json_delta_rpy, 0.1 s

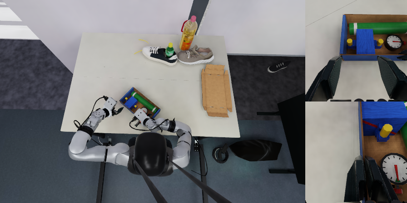R 239 99 46, 47 62 -63, 80 -60 0, 2. L 281 208 119, 62 -48 -62, -61 -79 0, 53. Camera 14 4 1000, 33 0 -95, 6 -100 2

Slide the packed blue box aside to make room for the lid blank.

{"right": {"position": {"x": 0.2, "y": 0.5, "z": 2.7}, "grip": 0.00}, "left": {"grip": 0.66}}
